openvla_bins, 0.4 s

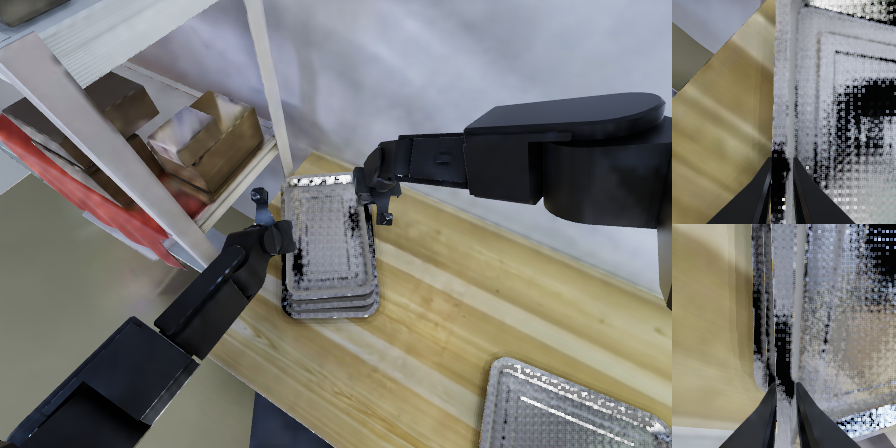R 68 -56 721, -26 40 88, -96 -3 -27, 14. L -118 26 687, 19 -7 98, 96 -18 -20, 16. Base. Camera 647, -1 -50 -87

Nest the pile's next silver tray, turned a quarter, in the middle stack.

128 128 120 120 130 126 0 129 129 119 117 129 126 0 128 128 128
